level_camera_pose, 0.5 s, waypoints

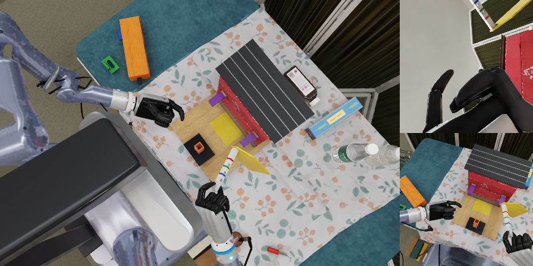R 47 828 -13, 7 49 87, -61 -67 42, 14, tips -36 77 127, -36 115 133, -33 84 80, -50 84 71, -68 90 65. L -71 858 174, 77 -59 -25, 64 72 26, 42, tips 47 60 130, 50 122 137, 39 83 80, 54 85 69, 70 91 59. Camera 1108, 0 99 16, 100 0 0
R512707247507549587439433542014t500500500i500500500m500500500r500500500l500500500 L482715293577441475564572526042t500500500i500500500m500500500r500500500l500500500

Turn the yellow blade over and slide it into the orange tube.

R504702249501542591423443527000 L492713281571430497570571498040
